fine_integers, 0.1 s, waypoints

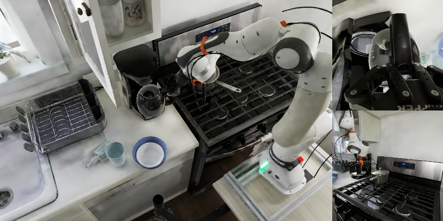R 555 287 164, 23 61 -75, -92 39 3, 29. Camera -188 714 1180, 51 -30 -81, -50 -86 0
55547,28745,16354,-13734,20962,5492,2906

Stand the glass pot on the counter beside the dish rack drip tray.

47855,29215,20424,-13792,20997,5013,2
